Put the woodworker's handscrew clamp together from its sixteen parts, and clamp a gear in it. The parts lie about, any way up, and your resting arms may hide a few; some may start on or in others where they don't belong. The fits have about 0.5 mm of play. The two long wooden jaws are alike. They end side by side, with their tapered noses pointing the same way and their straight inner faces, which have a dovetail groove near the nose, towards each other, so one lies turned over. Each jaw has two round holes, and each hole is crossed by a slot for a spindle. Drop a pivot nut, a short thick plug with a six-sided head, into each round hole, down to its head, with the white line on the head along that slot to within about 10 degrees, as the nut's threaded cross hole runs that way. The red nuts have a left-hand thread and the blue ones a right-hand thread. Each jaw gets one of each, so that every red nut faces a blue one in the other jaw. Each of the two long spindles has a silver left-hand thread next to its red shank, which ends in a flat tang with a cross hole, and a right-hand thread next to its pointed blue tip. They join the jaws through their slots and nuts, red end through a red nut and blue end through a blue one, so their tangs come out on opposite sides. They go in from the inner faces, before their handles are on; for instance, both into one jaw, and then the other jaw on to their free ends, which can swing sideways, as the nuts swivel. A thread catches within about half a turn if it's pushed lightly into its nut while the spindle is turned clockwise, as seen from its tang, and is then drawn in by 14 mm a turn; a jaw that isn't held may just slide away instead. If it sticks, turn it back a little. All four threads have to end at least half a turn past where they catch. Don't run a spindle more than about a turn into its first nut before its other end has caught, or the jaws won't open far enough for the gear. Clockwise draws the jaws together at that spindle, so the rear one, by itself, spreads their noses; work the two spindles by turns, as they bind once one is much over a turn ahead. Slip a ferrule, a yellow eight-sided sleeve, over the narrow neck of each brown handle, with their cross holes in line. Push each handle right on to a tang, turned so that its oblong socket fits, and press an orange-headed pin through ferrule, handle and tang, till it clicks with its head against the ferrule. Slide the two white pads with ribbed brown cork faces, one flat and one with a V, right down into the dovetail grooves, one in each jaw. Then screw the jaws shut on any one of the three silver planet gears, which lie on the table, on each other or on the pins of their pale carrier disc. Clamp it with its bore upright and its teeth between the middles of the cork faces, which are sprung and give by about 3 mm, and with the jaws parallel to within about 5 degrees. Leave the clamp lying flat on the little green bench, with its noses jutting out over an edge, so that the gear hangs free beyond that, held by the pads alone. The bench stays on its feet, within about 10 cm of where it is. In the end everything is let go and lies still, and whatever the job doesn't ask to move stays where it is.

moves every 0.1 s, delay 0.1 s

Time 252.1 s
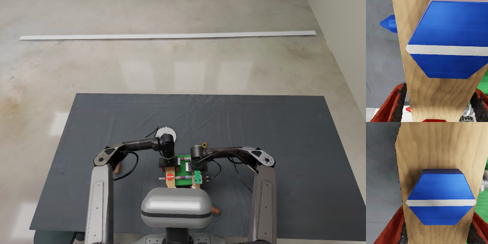C560 R511774335500600499400500495046 L479773333502597475600499505060

L497490501
L495488498499499500500
L493485498498498499500
L492485499498498499500
L492486499499498499500
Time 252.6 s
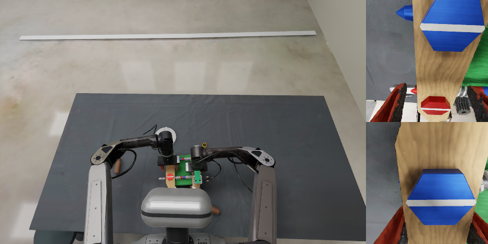C560 R511774335500600499400500495046 L478766333503596473600499507060

L494488499499498499500
L492491496498497498500
L490492494497496497500
L487492493497496497500
L490494496498496498500
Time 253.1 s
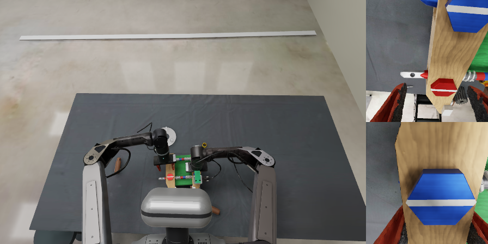C560 R511774335500600499400500495046 L474761331507595470599496511060

L493498498495492495473
L496500498491489492473
L494500499489486491485
L494502499489485491500
L494501499490486491500
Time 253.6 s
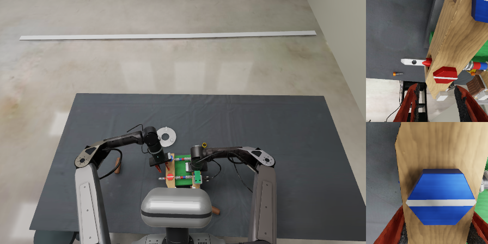C560 R511774335500600499400500495046 L472759329523589460595488528034

L494501499489486491500
L494501499489486491500
L494502499489485492500
L494502499489485491500
L494502499489485491500
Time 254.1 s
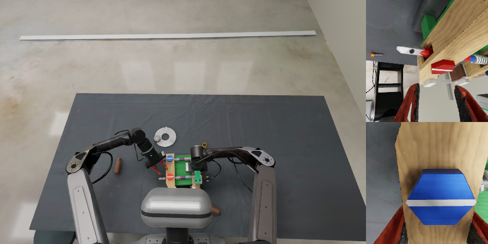C560 R511774335500600499400500495046 L472758328547575453583481553034

L493502499490486492500
L493502499490486491500
L494501498490486491500
L494502497489486491500
L495501497489486491500
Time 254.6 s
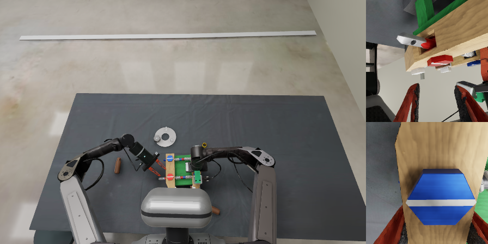C560 R511774335500600499400500495046 L470758327569557455564482575034

L495502497489486491500
L494502497490486491500
L494502497490486492500
L494502497489486492500
L495502497490487491500
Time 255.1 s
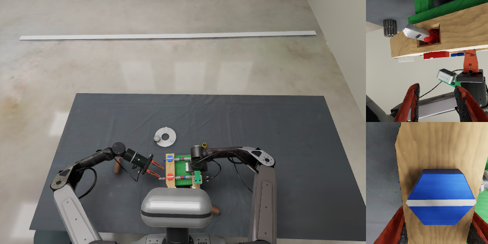C560 R511774335500600499400500495046 L469758327587537466540490591034

L495503496490487491500
L496502496489486491500
L495502497489486491500
L495503497489487491500
L493506495491489493500
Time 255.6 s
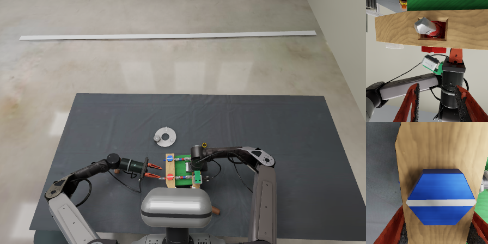C560 R511774335500600499400500495046 L468758327597517484516503599034

L491509493492490494500
L490512494494493496500
L492514495496495497500
L494513497498497498500
L494513497497497499500
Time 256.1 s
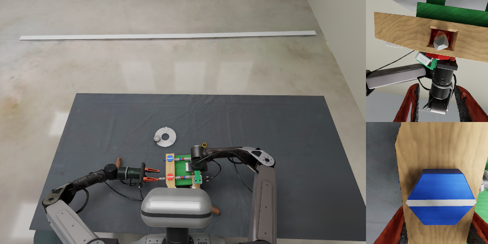C560 R511774335500600499400500495046 L465762325600506495504512599034

L494511498498497498500
L494511497498497498500
L494511498498498499500
L495509498498498499500
L496508498
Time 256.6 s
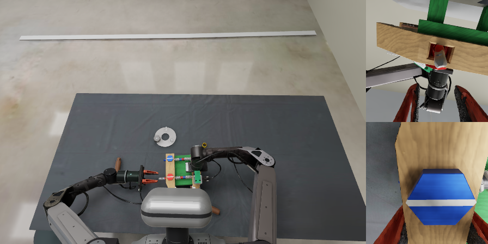C560 R511774335500600499400500495046 L463766324600504499500515599034

L497507497499499499500
L497506498499498499500
L498506498
L498506498498499499500
L497506499
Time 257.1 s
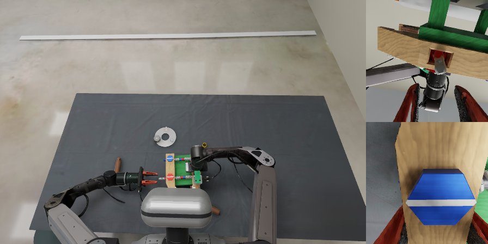C560 R511774335500600499400500495046 L462769324600502501498517599034

L498506498499499499500
L498505498
L499505497499499500500
L499505498
L499504498499499499500
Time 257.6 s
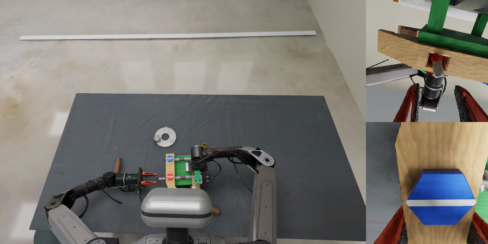C560 R511774335500600499400500495046 L461770323600502503497518598034

L499504498
L499505498
L499504498499499500500
L499504498
L499504498499499499500
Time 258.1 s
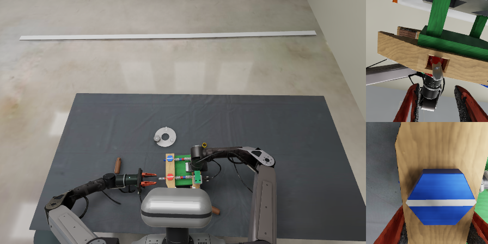C560 R511774335500600499400500495046 L460771323600501504496520598034

L499504498
L499505498
L500504498
L500504498499499499500
L500503498476499497500
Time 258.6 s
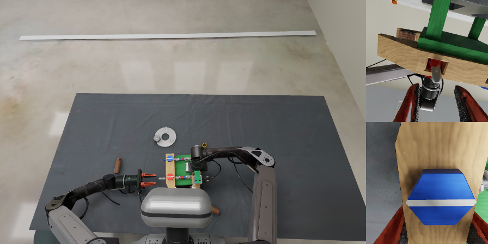C560 R511774335500600499400500495046 L460773323600501505495520598034

L500502498453500496500
L500501499447500495500
L500501498447500495500
L500501498447500495500
L500501498447500496500
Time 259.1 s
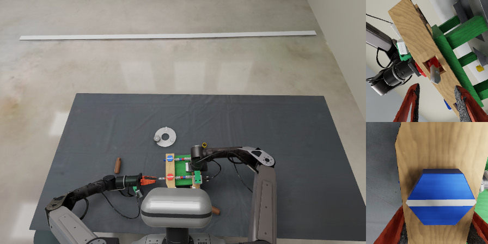C560 R511774335500600499400500495046 L460773323600500506497588547034

L500501498447500496500
L500501497448500495500
L500501498471500498500
L500501498494500500500
hold
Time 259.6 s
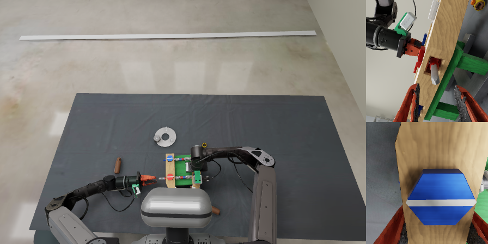C560 R511774335500600499400500495046 L460773323600500506502596473034

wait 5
L505501501502501500491
L509501504505502500491
L510501505505502500495
L512499504503502500500
L511498503
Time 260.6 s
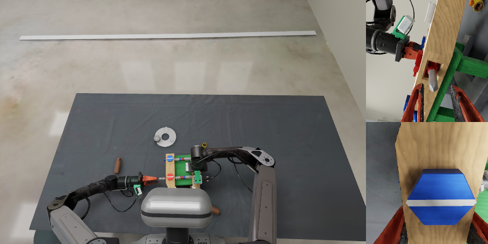C560 R511774335500600499400500495046 L463774323600500504501597476026

L510498503
L510498502
L508498501
L509497501
L508497502
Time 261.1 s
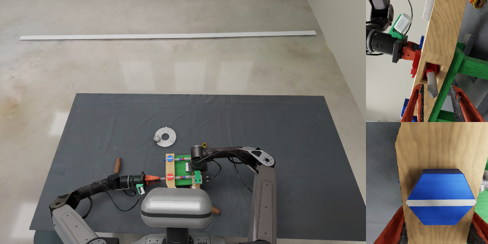C560 R511774335500600499400500495046 L465774324600501504500597477026

L509497502
L508497501
L508497501
L507497501
L506497502
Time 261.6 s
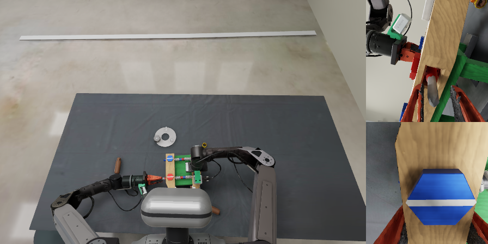C560 R511774335500600499400500495046 L468774324600501504500597477026

L504497502
L503497502
L502498501500500499474
L502498501500500499474
L502500501501500500488
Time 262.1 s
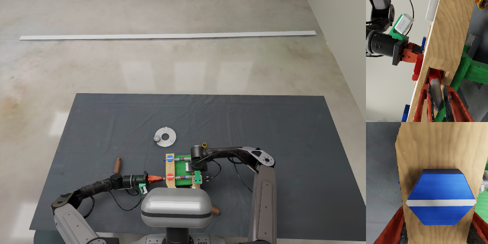C560 R511774335500600499400500495046 L469773324600500504501597477011

L502501501500500500490
L502501500500500500490
L502500500500500500490
L503500500
L504501501
L505501501
L506500500
L506500500
L506500501521500502490
L507500501543500503490
L507501500549500503490
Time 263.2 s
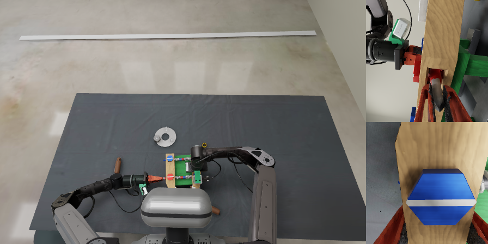C560 R511774335500600499400500495046 L469773324600500504500600500010

L507501500548500503490
L508500500548501502490
L508500500548501502490
L509499499548501502490
L509499498548501503490
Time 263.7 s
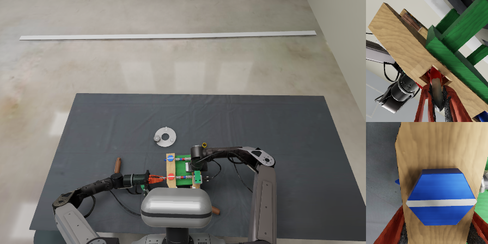C560 R511774335500600499400500495046 L469773324600500505496559581010

L509500499548501503490
L508501500549501503490
L508501499549501503490
L509500499548501503490
L509500499548501503490
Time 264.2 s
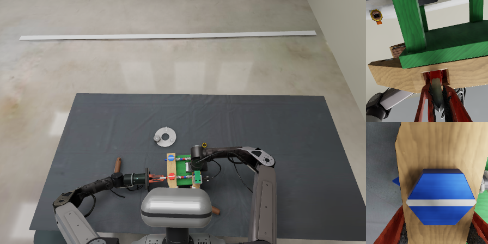C560 R511774335500600499400500495046 L470773324600500504496470595010

L508501500549500503490
L507501500549500503490
L507501500547500503490
L507501500548500503490
L507501500549500503490
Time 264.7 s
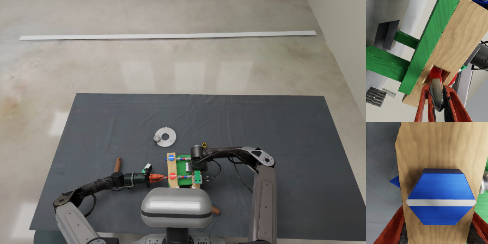C560 R511774335500600499400500495046 L470773325600500504499405532010

L507501500548500503490
L507501500548500503490
L507500500526500502490
L506500499505500501490
L506500499
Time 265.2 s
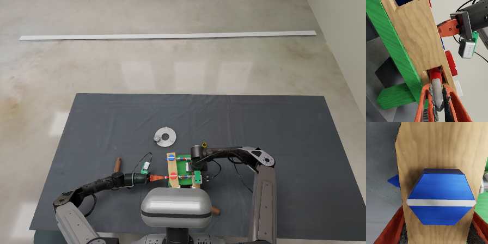C560 R511774335500600500400500495046 L471773325600500504502407463010

L506500499
L506500499
L506500499
L506500499
L506500499
L506500499
L506500499
L506500499
L506500499
L506500499
L505500499
L504500499
L503501499
L502501499
L501501499
L500502499
L499502499
L499501499
L499501498
L498501497
L499501497
L498501497479501498490
L498501497457501497490
L498501498473501498522
L498501498495500500522
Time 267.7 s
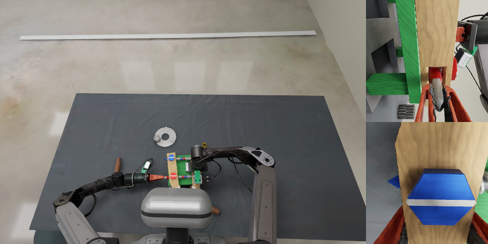C560 R511774335500600500400500495046 L471773325600500504500400497012

L498500498500500500517
L495500498
L494500499
L495500499
L496500499
L497500499
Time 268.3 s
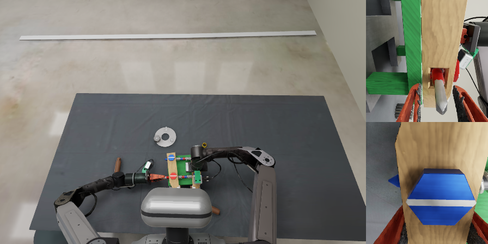C560 R511774335500600500400500495046 L471774325600500504500400499031

L498500500
hold
hold
hold
R500500500500500500516 L494500499
R499500500500500500516 L488500499
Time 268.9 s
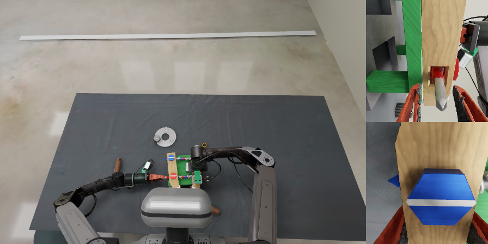C560 R511774335500600500400500495047 L471774324600500503500400499031

R500500500500500500513 L484501499
R505501500 L485502500
R506501501 L487498500500499501518
R506500501 L489492500500500501518
R504500500 L489488501500500500510
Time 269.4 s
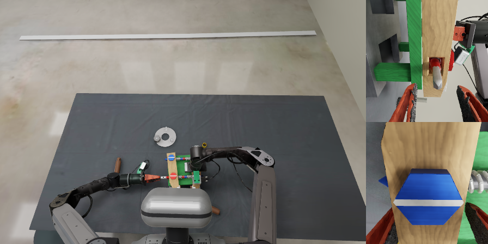C560 R510774335498600500400498495061 L464773324600500504500400499043

R504500501 L491486500
R503500501 L492487500501500500500
R502496501 L496485501
R502492500 L499483502501501501500
R502489500 L501482502
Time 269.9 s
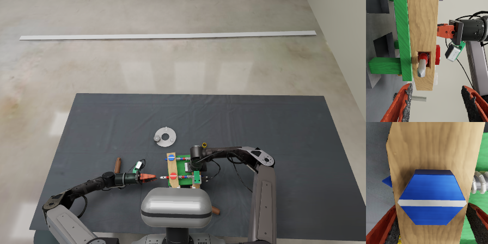C560 R510774334499600499400499495061 L460768323600500503500400499048

R502488501 L501483503502501501500
R502488501 L501484503
R502488501 L502483503
R502491501 L501488502
R504490503500501501500 L502492502502501501500
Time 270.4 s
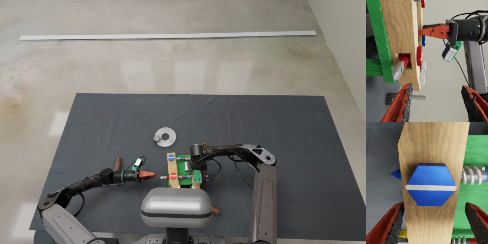C560 R510769334499600499400499495061 L461760324600501502501400497048

R505487504499502501500 L504494503503501502500
R506484506499502502500 L506492504503501502500
R505484507 L507492503503502502500
R506484508499502502500 L507492503503502502500
R505486507499502502500 L506492503502501501500
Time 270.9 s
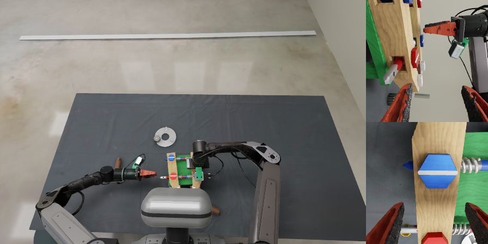C560 R512763335498600497400498496061 L462758325600504500504400493048

R508488509499503503500 L506494503504503502500
R510490510498503504500 L507496504507504504500
R513491511498504504500 L509495507508505505500
R512492511498504503500 L508495506507504504500
R508495507496506506474 L511496507509505505500
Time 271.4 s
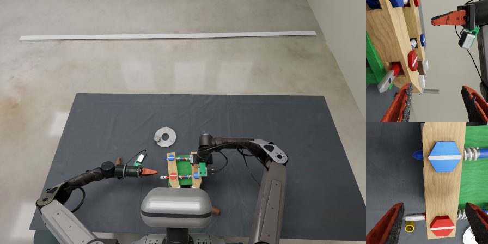C560 R516758338493600494400493499061 L464756326599510495510402484048

R504497505494508510474 L513497508511506506500
R505499504494507508486 L514496508509506505500
R507500504494507508500 L514498509508505505500
R504499503493508510500 L514499510510506506500
R505500504494508508500 L513497509509505505500
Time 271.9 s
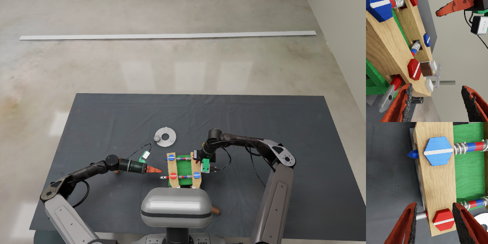C560 R516756340477596486403479510035 L469756328597521488516407467048

R506501504493508508500 L514497508509505505500
R504500503492507510500 L514499508510506506500
R506501504493507509500 L514498509510506506500
R506501504493508509500 L515498509509506506500
R505501503493509510500 L515498509510506506500
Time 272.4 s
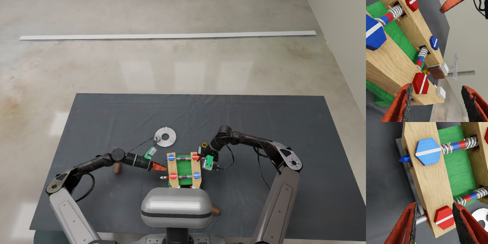C560 R517756341461589478409466524035 L475756332593534484522416450048

R505501504494508508500 L514497508509506505500
R506501503493507508500 L514497508509506505500
R505500503492508510500 L515498509510506506500
R506502504493508509500 L515498508509506506500
R507503504493508508500 L515498508509506506500
